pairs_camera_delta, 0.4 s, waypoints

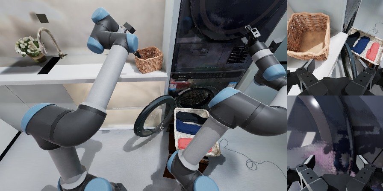R 583 -357 744, -16 -89 42, 43 32 85, 85. L -43 -260 802, 55 36 75, 44 64 -63, 85. Camera 723, -3 -69 -72

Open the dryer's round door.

R: position x=-4 y=-12 z=+10 grip=-1 | L: position x=+0 y=+0 z=+0 rotation rx=-0.1 ry=-0.1 rz=-0.1 grip=+1
